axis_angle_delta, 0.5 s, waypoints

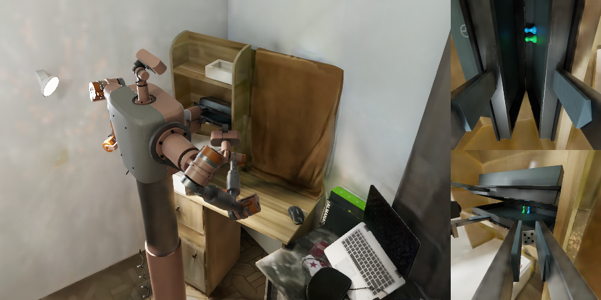R 511 182 357, 58 82 -4, 82 -58 0, 13. L 503 351 356, 95 29 -14, -14 -4 -99, 57. Camera -549 -1267 1438, 49 67 -56, 81 -59 0

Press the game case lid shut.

right position: 2.6 4.3 -0.2; rotation: 0.12 0.75 0.65 0.1; gripper: 0.9
left gripper: 5.8
